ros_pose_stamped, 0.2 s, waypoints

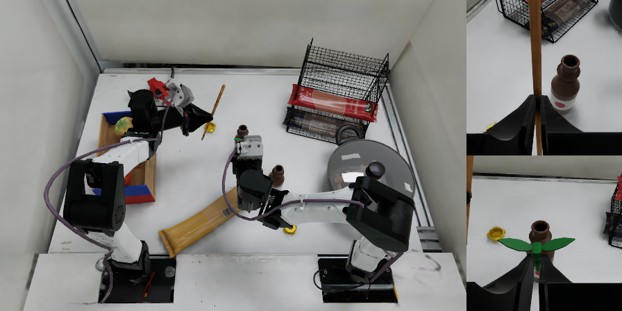R 303 8 195, 100 4 0, 4 -100 3, 7. L 403 114 194, 38 -92 -9, -92 -38 1, 6. Camera -155 46 951, 49 -1 -87, 0 -100 1
right_pose: {position: {x: 0.3034, y: 0.0080, z: 0.1950}, orientation: {x: -0.707, y: -0.022, z: -0.707, w: 0.005}}
right_gripper: {position: 0.0068}
left_pose: {position: {x: 0.4034, y: 0.1140, z: 0.1936}, orientation: {x: 0.615, y: -0.408, z: 0.559, w: 0.378}}
left_gripper: {position: 0.0058}

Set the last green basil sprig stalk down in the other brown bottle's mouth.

right_pose: {position: {x: 0.3093, y: 0.0075, z: 0.1985}, orientation: {x: -0.695, y: -0.004, z: -0.719, w: 0.003}}
right_gripper: {position: 0.0000}
left_gripper: {position: 0.0000}
